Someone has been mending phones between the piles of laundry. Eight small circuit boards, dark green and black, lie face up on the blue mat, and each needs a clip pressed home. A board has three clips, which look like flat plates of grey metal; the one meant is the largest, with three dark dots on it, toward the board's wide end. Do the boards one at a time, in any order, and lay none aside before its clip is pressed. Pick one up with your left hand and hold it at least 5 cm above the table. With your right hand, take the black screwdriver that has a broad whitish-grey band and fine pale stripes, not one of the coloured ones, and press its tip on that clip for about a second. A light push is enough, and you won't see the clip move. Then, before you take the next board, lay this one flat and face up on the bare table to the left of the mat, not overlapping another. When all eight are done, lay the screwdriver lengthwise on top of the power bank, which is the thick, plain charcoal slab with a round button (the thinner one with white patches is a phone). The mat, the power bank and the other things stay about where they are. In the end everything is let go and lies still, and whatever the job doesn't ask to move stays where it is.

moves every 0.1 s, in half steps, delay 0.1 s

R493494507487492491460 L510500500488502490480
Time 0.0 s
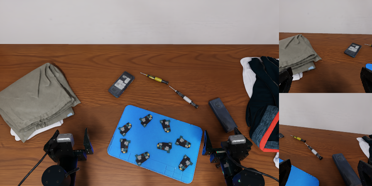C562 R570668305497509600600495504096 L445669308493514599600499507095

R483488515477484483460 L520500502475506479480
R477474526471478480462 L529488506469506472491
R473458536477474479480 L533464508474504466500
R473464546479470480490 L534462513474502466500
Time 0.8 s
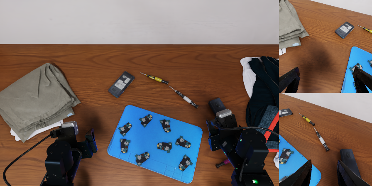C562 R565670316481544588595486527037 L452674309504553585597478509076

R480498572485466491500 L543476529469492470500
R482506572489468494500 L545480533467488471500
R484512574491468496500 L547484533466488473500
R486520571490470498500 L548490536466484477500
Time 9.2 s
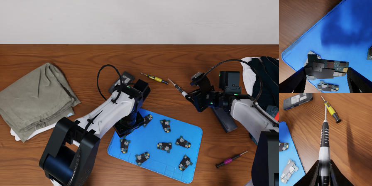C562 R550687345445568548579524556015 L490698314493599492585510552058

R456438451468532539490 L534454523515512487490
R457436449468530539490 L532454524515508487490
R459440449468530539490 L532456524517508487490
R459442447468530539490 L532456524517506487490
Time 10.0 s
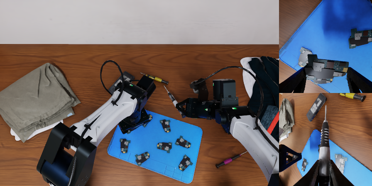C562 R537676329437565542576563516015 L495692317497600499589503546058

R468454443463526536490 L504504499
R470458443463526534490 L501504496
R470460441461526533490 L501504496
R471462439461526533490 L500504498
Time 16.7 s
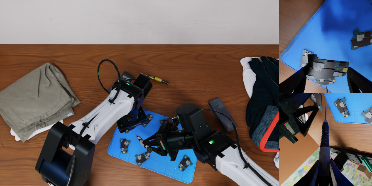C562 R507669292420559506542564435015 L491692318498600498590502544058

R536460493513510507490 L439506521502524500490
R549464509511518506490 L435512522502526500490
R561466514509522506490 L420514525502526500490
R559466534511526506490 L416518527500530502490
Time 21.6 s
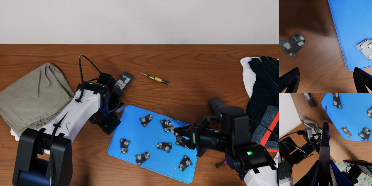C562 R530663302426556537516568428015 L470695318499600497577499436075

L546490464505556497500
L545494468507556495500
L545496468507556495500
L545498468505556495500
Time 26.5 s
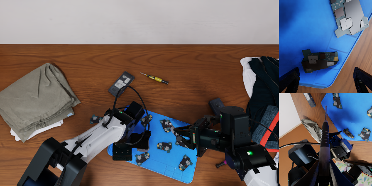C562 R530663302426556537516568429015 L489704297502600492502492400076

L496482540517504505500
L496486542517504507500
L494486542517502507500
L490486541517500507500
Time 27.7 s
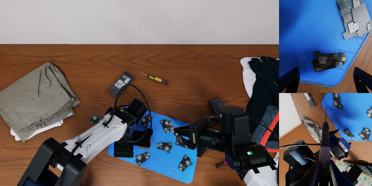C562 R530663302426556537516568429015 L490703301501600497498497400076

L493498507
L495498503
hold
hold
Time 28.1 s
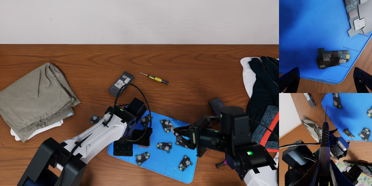C562 R530663302426556537516568429015 L490702302500600499498499400076

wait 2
L501508494500490498500
L500514490500480500500
L497522481498472500500
L495528475498468502500
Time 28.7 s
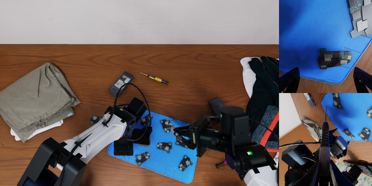C562 R530663302426556537516568429015 L490703303500600500503500400076

L493526472496474501500
L494524477496482501500
L496524481498490502500
L496528479498496502500
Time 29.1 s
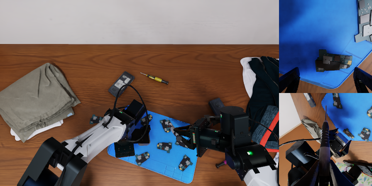C562 R530663302426556537516568429015 L489705303501600501515501401076

L494532477495498503500
L494530477493498503500
L496526477493500503500
L494524477493500505500
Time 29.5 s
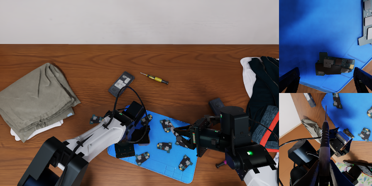C562 R530663302426556537516568429015 L489707303501600502516501401076

L494522477493500503500
L494520477495500503500
L496520479495500503500
L496518479495500503500
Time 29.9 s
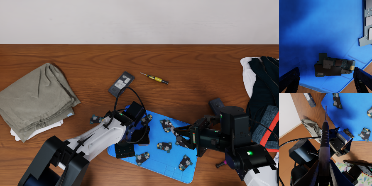C562 R530663302426556537516568429015 L489708302501600501516501401076

L497514483
L498508487
L499504494
hold
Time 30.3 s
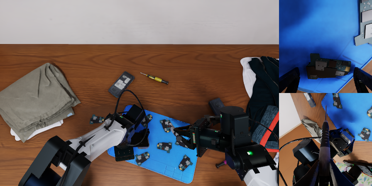C562 R530663302426556537516568429015 L489709300500600500516500401076

hold
hold
L502502498498500500472
L504502499498500500472
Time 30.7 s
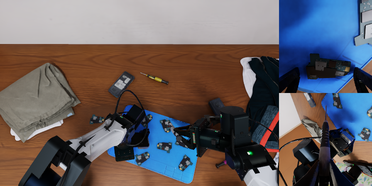C562 R530663302426556537516568429015 L489709300500600500517500401061

L503502496498500500487
L502502498498500500491
L502500498498500500491
L502500498498500500491
L506478503
L507456507
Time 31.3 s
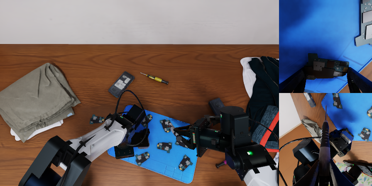C562 R530663302426556537516568429015 L488709300499600500516500401058

L514442521500484498490
L525432539507466493490
L528434546509452494490
L526436546509444494490
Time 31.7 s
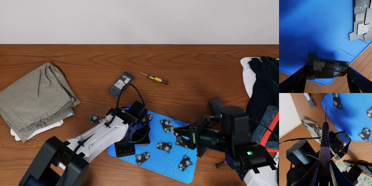C562 R530663302426556537516568429015 L489703300497600496524497403058

L527442552509440494490
L526450554507438495490
L526458556505438497490
L528464558505438497490
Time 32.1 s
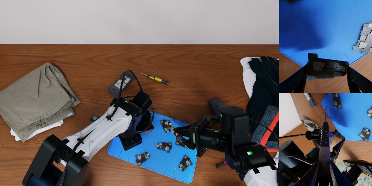C562 R530663302426556537516568429015 L493696306497600498549499413058

L526470564507438495490
L524474566507436495490
L513478549505408497490
L504480533505382497490
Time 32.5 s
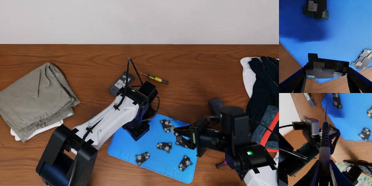C562 R530663302426556537516568429015 L497694315497600498576501434058

L498480522505360497490
L498480520507348497490
R475500481500488500490 L498480520507352497490
R452500462500476500490 L496480520507360497490
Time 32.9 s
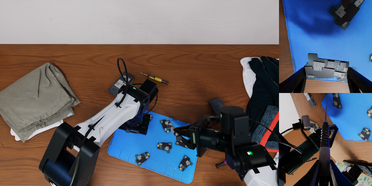C562 R530663302426556537516568429015 L497694315497600498600503495058

R445500457500472500490 L498480520507382497490
R442500450500470500490 L496480520507418497490
R439500444500466500490 L496480520507452497490
R454500455500474500490 L496480522507474497490
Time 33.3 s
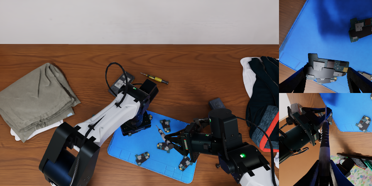C562 R521664295421556525527568432015 L496694315497600497593504537058

R458500453500474500490 L496480522507486497490
R455500447500472500490 L496480522507490497490
R450494482500478500490 L496480522507492497490
R455488520500488500490 L497482518505496497490
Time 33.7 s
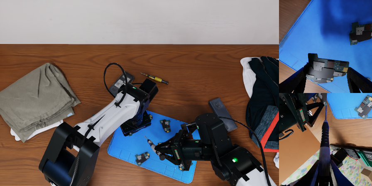C562 R514663287418556513537568437015 L496694315498600498590503544058

R467490532 L498488510
R472502527 L499492504
R475510526 L500494502
R474514528 L500494502
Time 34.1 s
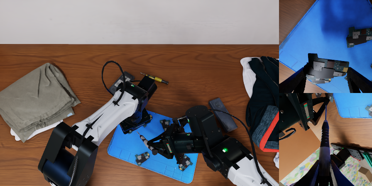C562 R508662292417555511539569439015 L496693317498600499589502546058

R480514521 L500494502
R485512515 L500496500
R487512514
R487512514
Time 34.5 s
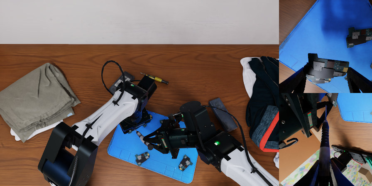C562 R506663295417555510539569439015 L496692317498600499589502546058

R487514514
R488514512
R488514512
R490510508
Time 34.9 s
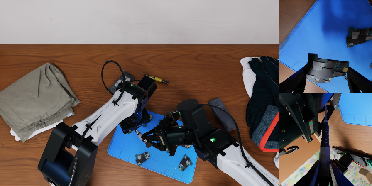C562 R504665297417555510539569439015 L496692317499600499589502545058

R493508505
R494504501
R494504501
R494504501
R494504501
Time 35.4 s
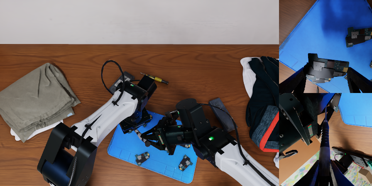C562 R504666298418556510539569439015 L496692317499600499589501545058

R496504501
hold
hold
hold
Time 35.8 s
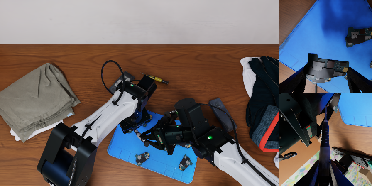C562 R503666298418556510539568438015 L496692317499600499589501545058

hold
R499514506
R498528512
R501536506
R507538495
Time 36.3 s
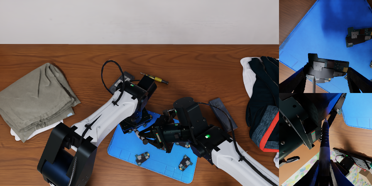C562 R502667300417555511538570440015 L496692317499600499589501545058

R511540486494500497490
R514542482494500497490
R513538484493500495490
R511530486493500495490
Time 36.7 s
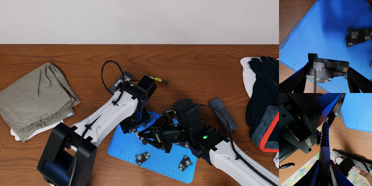C562 R502669300417554511538570440015 L496692317499600499589501545058

R510524488494500497490
R510524488494500497490
R510524488494500497490
R510524488494500497490
R508518491
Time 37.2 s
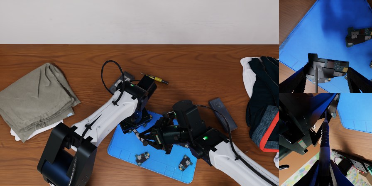C562 R502670300417555511538570439015 L496692317499600499589501545058

R508514491
R506514491
R506512491
R503512493494500497490
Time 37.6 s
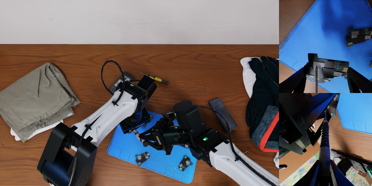C562 R503671299417555511539570441015 L496692317499600499589501545058

R503510494494500497490
R503484493
R506456489
R519454473 L467502502502506502490
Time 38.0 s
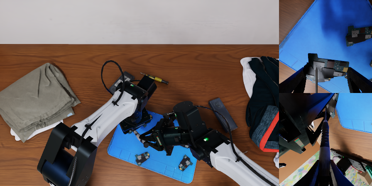C562 R504670297418557508541568438015 L496692317499600498589501545058

R531456463 L438504502502514502490
R537458454507504505490 L412504502502522502490
R528458473513502507490 L432504503502520502490
R532458502515510507490 L435514498500526502490
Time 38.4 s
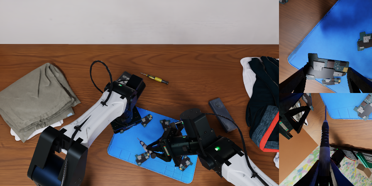C562 R509669288420559506542563435015 L487692317499600499591501542058

R544464525513518507490 L431522497500528502490
R556466529513524507490 L414524494498530502490
R538466526513516507490 L436518496498526502490
R534466533513516505490 L440524497498530502490
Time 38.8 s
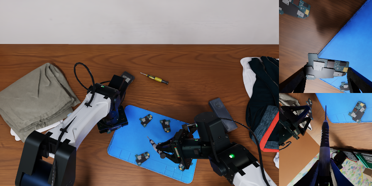C562 R517668290421559515534564431015 L475694317499600499594501533058

R540470546511520504490 L438532496500534500490
R548468556513524505490 L422538493498536500490
R533468543515516505490 L443528491498530502490
R539468542516518503490 L452538493498536502490
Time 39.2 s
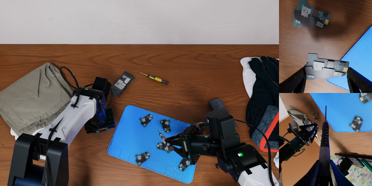C562 R524668296424559525525563426015 L464698317499600500598501521058

R548468546516522503490 L460548494498540500490
R553468551516524503490 L455554491496540499490
R534468535514514503490 L470542488494530501490
R529468528514512501490 L486538487492522500490
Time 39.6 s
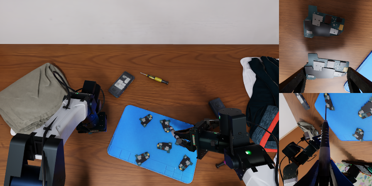C562 R532667302428559535515563424015 L458702318500600502600500506058

R527466528514510501490 L498536489492512500490
R529464528516512501490 L498538487492506500490
R525462527516510501490 L498536487492504500490
R522462525516508501490 L498534487492502500490
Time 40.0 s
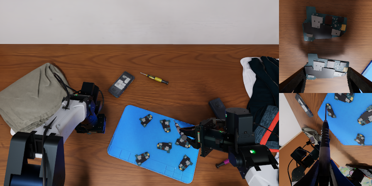C562 R537668304430559540509563423015 L457705318500600503600500499058

R520462522516506501490 L498532487492502500490
R518460522516506501490 L499532485490502500490
R518460522516506501490 L499532485490502500490
R516460521516504499490 L498532487492502500490
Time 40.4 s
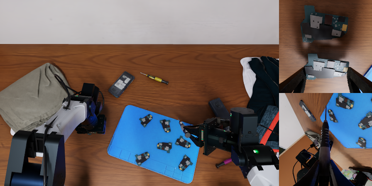C562 R540667306433559544505563423015 L457706318500600502600500499058

R513460519516504499490 L498530487492500500490
R507458518516500499490 L499528485492500500490
R505458517516500499490 L498526487492500500490
R505458517516500499490 L498524487492500500490
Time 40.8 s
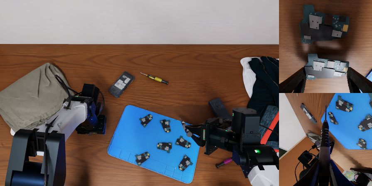C562 R541668306434560545503563422015 L457707318500600503600500499058

R505456517518500499490 L498524487492500500490
R505456517518500499490 L498524487492500500490
R503460517516498499490 L498518489492500500490
R500468512512498500490 L499510494
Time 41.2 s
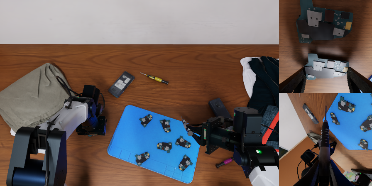C562 R542665307434558547503565424015 L457709317499600500600501499058

R499484506508498500490
R498492502
R500496502
hold
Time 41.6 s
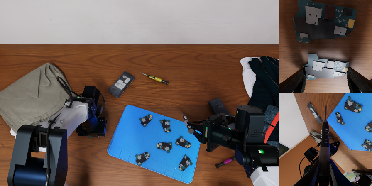C562 R542663308434557549504568427015 L457710317499600499600501499058

hold
hold
L500498500500500498519
L500498500500500498519
